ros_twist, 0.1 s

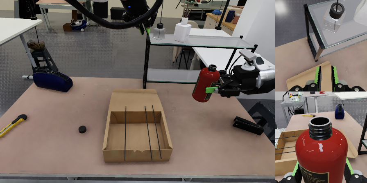R 422 -262 220, 9 97 -23, 100 -9 -1, 70. L 562 -20 375, 48 -35 -81, -37 -91 18, 21. Camera -54 20 554, 78 -3 -62, 0 -100 4

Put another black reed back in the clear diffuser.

right_twist: {linear: {x: 0.000, y: 0.000, z: 0.000}, angular: {x: 0.00, y: 0.00, z: 0.00}}
right_gripper: {position: 0.029}
left_twist: {linear: {x: -0.179, y: 0.053, z: -0.205}, angular: {x: 0.28, y: 0.78, z: 0.24}}
left_gripper: {position: 0.020}
